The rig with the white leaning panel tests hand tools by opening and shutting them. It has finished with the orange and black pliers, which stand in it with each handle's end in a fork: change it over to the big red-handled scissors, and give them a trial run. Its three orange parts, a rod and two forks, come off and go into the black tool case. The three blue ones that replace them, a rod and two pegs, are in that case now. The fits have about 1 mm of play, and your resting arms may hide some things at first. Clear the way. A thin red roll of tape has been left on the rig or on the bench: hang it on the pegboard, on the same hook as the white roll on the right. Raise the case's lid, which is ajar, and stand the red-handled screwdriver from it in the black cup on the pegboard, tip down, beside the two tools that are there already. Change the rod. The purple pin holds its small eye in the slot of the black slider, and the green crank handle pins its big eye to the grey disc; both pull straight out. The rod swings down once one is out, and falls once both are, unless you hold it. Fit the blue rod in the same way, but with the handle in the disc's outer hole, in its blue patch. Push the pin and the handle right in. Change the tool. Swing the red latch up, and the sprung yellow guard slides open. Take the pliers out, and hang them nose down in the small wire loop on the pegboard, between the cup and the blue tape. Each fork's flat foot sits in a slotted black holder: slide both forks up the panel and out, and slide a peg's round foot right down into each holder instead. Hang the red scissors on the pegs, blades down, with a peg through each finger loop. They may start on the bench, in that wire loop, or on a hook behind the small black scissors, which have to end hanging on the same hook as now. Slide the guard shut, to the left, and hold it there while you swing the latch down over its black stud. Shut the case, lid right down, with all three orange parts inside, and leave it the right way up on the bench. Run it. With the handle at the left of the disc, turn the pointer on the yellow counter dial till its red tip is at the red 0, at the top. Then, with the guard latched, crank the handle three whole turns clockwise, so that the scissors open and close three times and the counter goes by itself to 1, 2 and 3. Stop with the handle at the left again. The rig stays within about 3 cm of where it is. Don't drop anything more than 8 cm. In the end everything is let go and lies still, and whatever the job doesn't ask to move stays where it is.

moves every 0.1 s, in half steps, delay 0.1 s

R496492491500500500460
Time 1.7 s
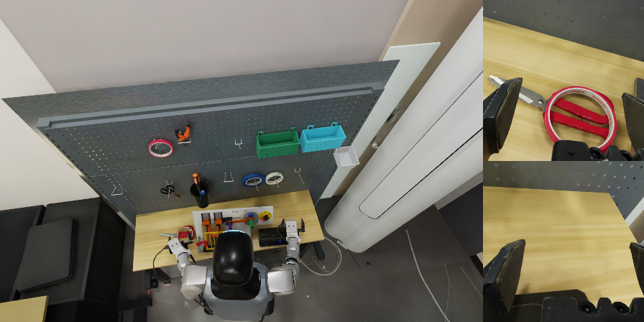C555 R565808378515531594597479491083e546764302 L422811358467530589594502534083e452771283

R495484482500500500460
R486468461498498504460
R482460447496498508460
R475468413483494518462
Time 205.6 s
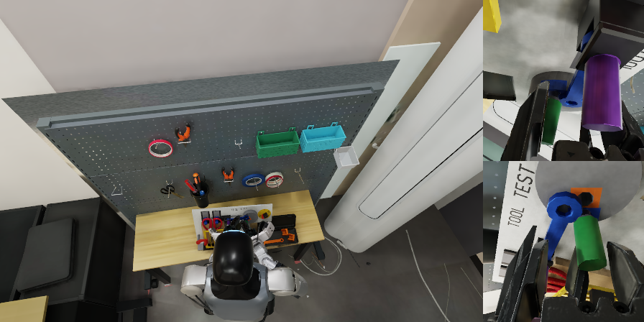C555 R502786362463545581540587470046e552764294 L498784367544530585489408538040e462772285

R517510503498506497500
R517508503498506497500
R517508503498506497500
R517508503498506497500
R517508503498506497500
R517508503498506497500
R514508503
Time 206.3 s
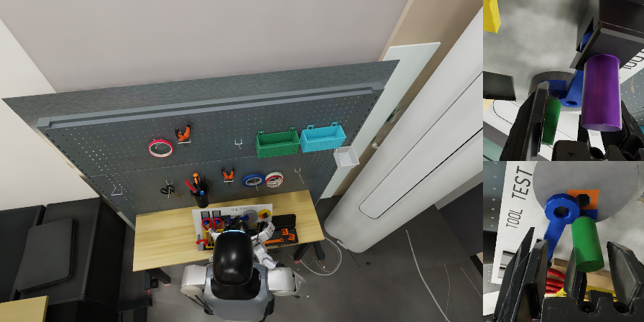C555 R502786362464545581539587469046e552764293 L498784367544529585489408538040e462772285

R509506503
R506502501
R503502501
R503500501
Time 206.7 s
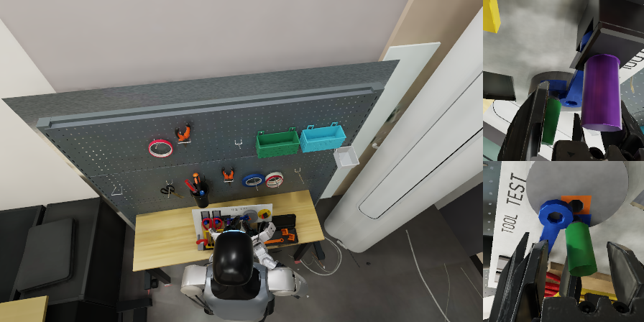C555 R503787362465546582540586468046e552763293 L498784367544529585489408538040e462772285

hold
R503498501502498499461 L498498504499498498460
R503498501502500499461e503498501 L498498504499498498460e496500505
R501496502502498499475 L499496506501498497475
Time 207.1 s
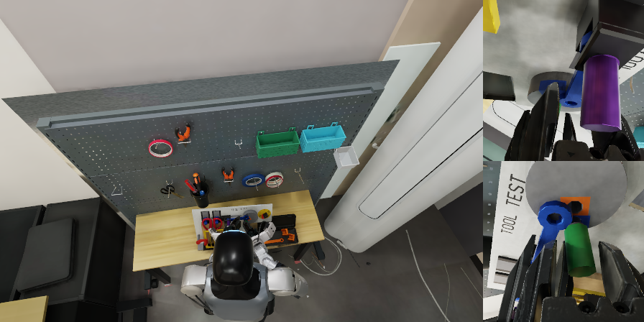C555 R504787362466546582540586469026e553763293 L498784367544529585489408537020e462772285

R501498502500500500489 L498498504501498497487
R498498501500498500488 L496498505499496496487
R498498501501500502488 L496500505499496498487
L496500505
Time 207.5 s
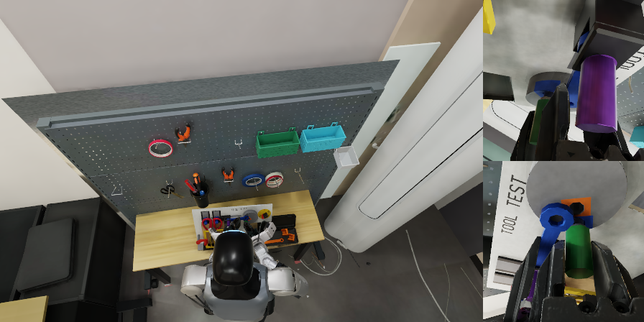C555 R504787362466546582541586469020e553763293 L498784367544529585488408537014e461772285

R498494494 L496500505
R499492488 L496500505
R499488481e498502475 L496500505
R499488477e499502474 L496500505
R500486478 L496500505
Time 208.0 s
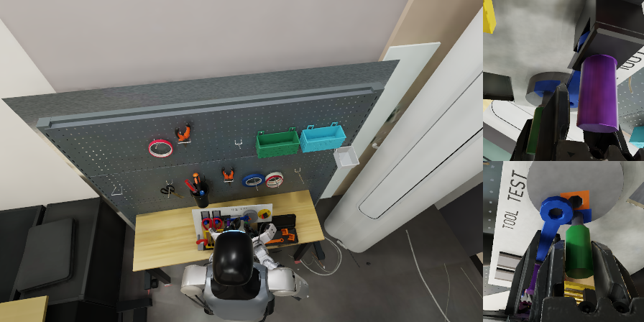C555 R504786360466546582540586468020e553763291 L498784367544529585488408537014e461772285

R499486477 L496500505
R498488479 L498500504
R498490482 L498500504
R498492489 L498500504
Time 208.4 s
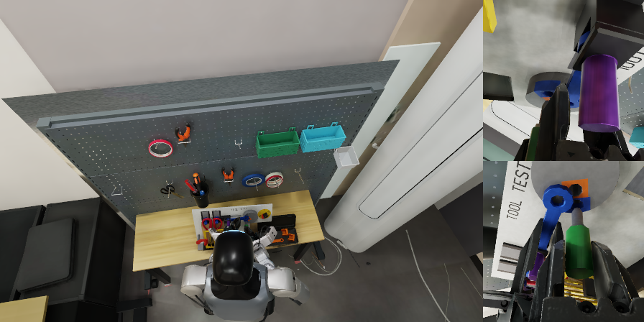C555 R504784357466546582540586469020e553763288 L498784367543529585488408538013e461772285

R498496494 L499500506
R498498497 L499500503499500503490
L499502503500502507490
L498504501499504513490
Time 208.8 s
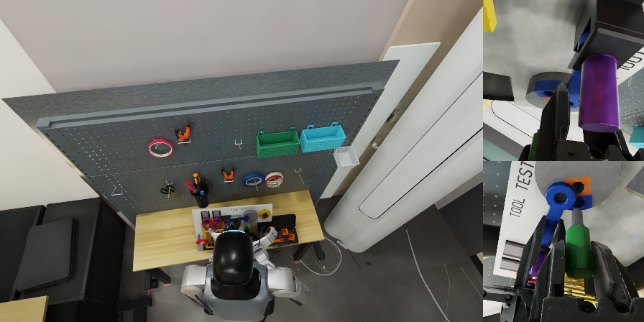C555 R504784356466545582540586469020e554763287 L498784367544530585488408538013e461772285

L496506501499506517490
L496506501499506517490e503500501
L497506499501506516490e504500499
L496506501502506518490
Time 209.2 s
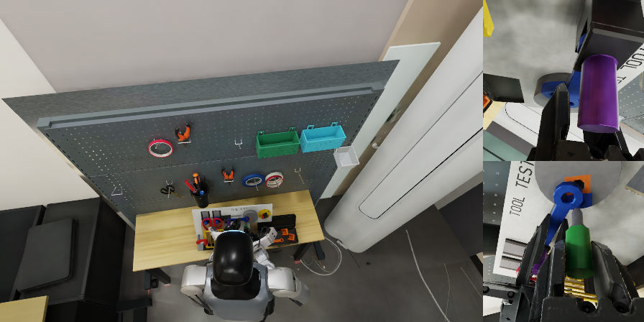C555 R504784356465545582540586469020e554763287 L499785367544534583497408539013e461772286

L494508499501506519490
L494506499499506517490
L494504499500504514490
L496502501501502509490
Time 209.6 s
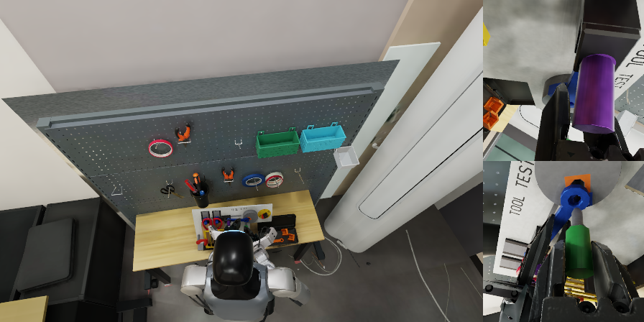C555 R504784356465545582540586469020e554763287 L499786366544538581507408539014e461772286

hold
L497502502
hold
hold
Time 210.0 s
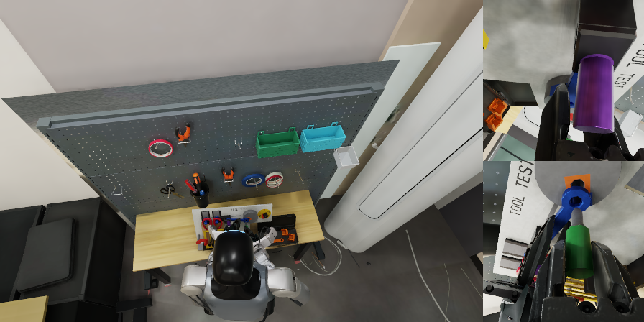C555 R504784356465545582540586469020e554763287 L498786366544538581510408538014e460772286

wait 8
R500500500498498501490 L496502501
R499500503 L494502499
R499500503497496502490 L493502500
R499498506497496502490 L493502500
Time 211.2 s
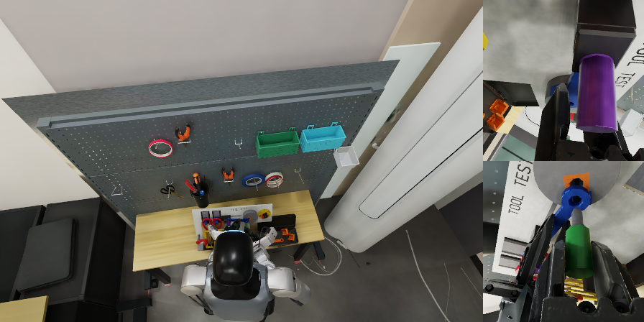C555 R504784355464546581540586469020e554763287 L498786366544538581510408538014e460772286

R501498504497496502490 L493502500
R501498504497496502490 L490502499499496498490
R502500503 L491502501
R501498504 L491502501
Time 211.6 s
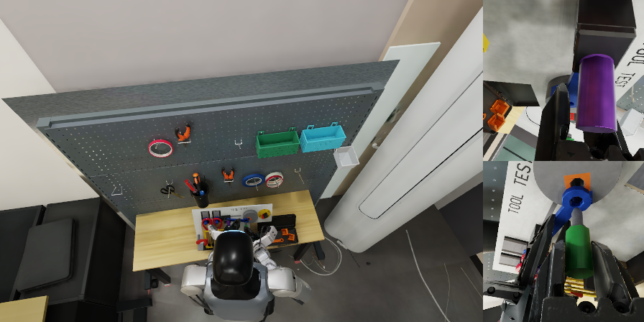C555 R504784356462547580541586468020e555762288 L498786366544538581511408538014e460772286

R501498504 L493502500
R501498504 L493502500
L493502500
L493502500
L493502500
L493502500
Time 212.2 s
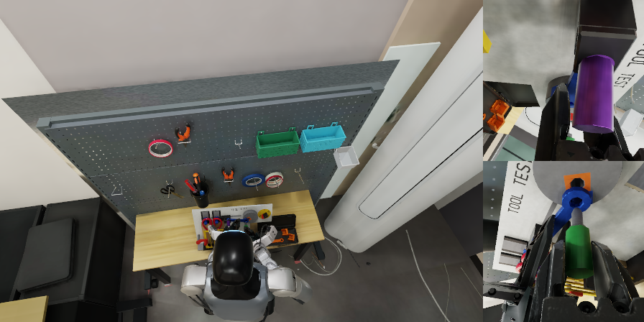C555 R504784356462547579541586468020e555762289 L498786366544538581510408538014e460772286

L496502501
L496500501
L496500501
L496500501
L496500501
L496502501
hold
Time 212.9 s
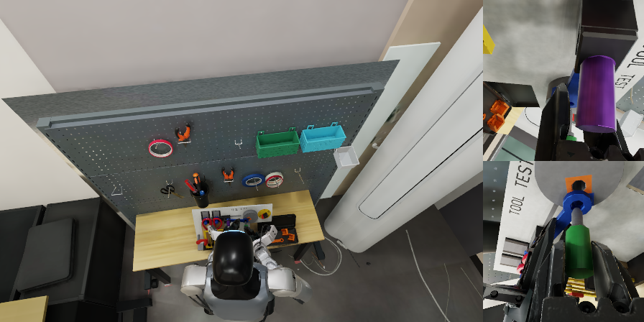C555 R504784356462547579540586468020e555762289 L498786366544538581510408538014e460772286

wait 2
R499502503
R500502507
R499504510
R499506513
R499506513
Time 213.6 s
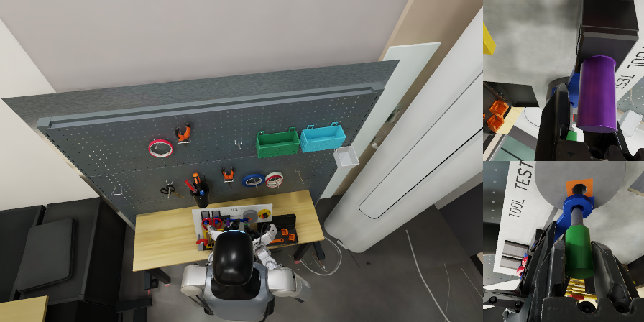C555 R504784358462547579540586469020e555762290 L498786366544538581509408538014e460772286

R500508514
R500506514
R498506516
R499506517e487508502
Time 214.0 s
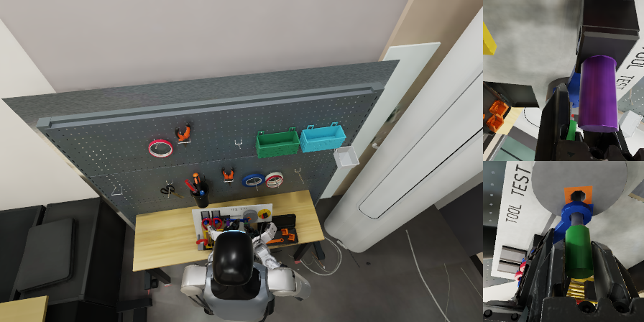C555 R504785360461547579541586468020e555762292 L497786366543538582509408538014e460772286

R501508519e485508503
R501506516
R500506514
R499506510
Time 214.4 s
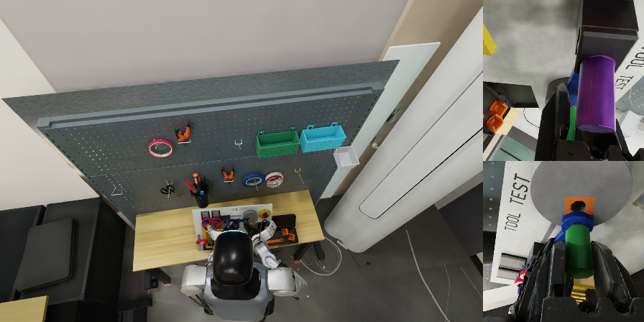C555 R504786362461547579540586469020e553763292 L497786366543538582509408538014e460772286

R500504507
R501504504
R502504503
R502504503
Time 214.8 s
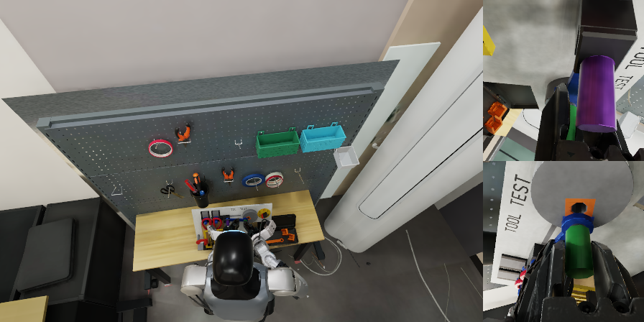C555 R503786363461546579540586469020e553763293 L497786367543538582509408538014e460772286

R502504503
R502504503
R502504503
R502504503
R502504503
R502504503
R502504503
R502504503
R502504503 L503500498500502500524
R501502502 L503500498500502500524
L507500496500502500518
L519496492502508499500
L513490484502508499500
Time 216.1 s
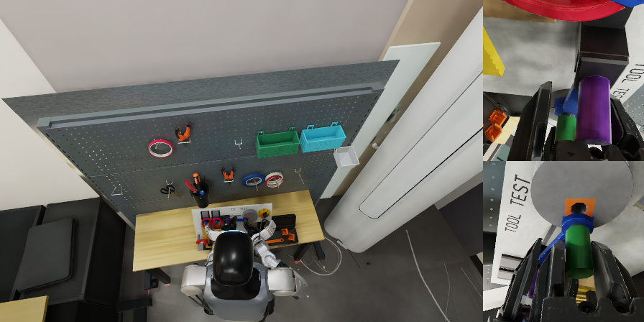C555 R503786363461547579540586469020e553763293 L494787368539539583508408539036e459772286

L509486474502508499500
Re489506491 L500472454503508498500
Re488506489 L494462441505508497500
R501498504 L471452421518514502500
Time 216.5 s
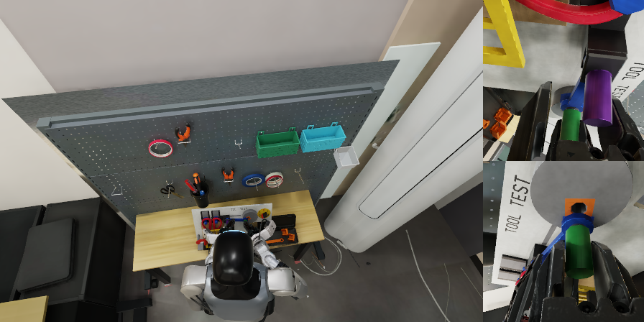C555 R503786363461547580539586468020e552764292 L490787363537541583509409541036e457770280

R498494504 L452448407533518507500
R497490507 L420452414542524523500
R496486508 L392456433545524535500
R497484509 L391460448543524539500
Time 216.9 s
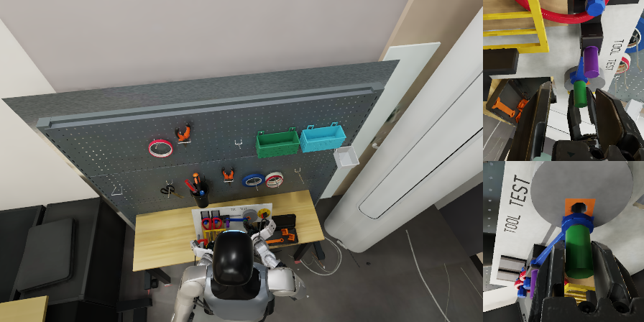C555 R503786363462548579541585467020e551764292 L477783347540533586523406526036e444761265

R495480511 L396468452538520532500
R495480511505498504490e489504498 L416478460529516526500e474442472
R497482509505500504490e488506496 L426490465523514523500e487458480
R497482509507500503490 L451496473517512518500
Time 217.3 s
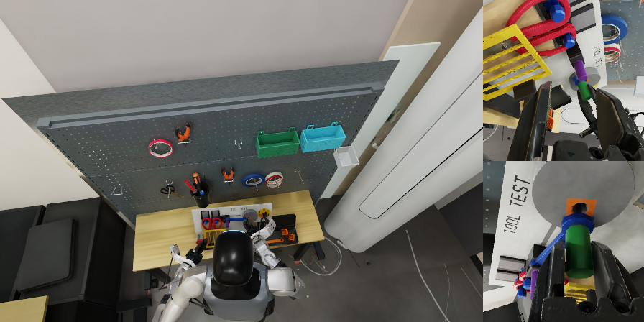C555 R503786363462550578541585466020e550765292 L459777340542522588543410502036e433747259

R496484508508500502490 L466502477509510513500
R496484508507500503490 L486504486502506506500
R496484508507500503490 L495506489
R496486508507500503490 L502506492
